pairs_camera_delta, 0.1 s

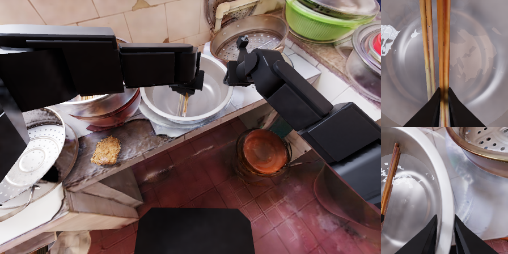R 133 -160 588, -31 3 95, 95 -6 31, 22. L -11 -117 589, 0 33 94, 99 12 -5, 10. Base. Camera 520, 0 -50 -86

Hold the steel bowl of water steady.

R: position x=+0 y=+0 z=+0 rotation rx=-0.1 ry=+0.0 rz=+0.0 grip=-3 | L: position x=+2 y=+1 z=+3 rotation rx=-0.3 ry=+0.0 rz=-0.4 grip=+18 | base forward=+0 left=+0 turn_left=+0.0
